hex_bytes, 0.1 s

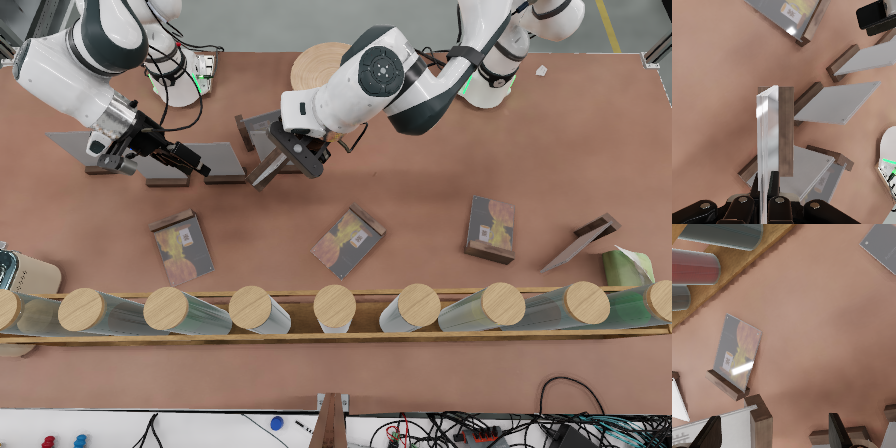R -319 746 409, 54 83 -15, -75 55 36, 76. L -97 694 440, -46 86 20, -69 -49 54, 7. Camera 1046, 0 94 35, 100 0 0

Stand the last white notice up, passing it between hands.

8578767FB7A882185F24E7F17EE8468427D387BFFF
